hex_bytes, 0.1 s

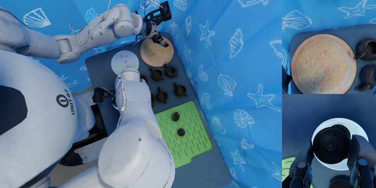R -129 716 95, -38 91 -15, 0 16 99, 52. L 126 609 420, 80 57 16, 21 -2 -98, 120. Camera 821, 1 98 18, 100 -1 0

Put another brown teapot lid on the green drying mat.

7F77FB81D800800800E82800800800800800800000
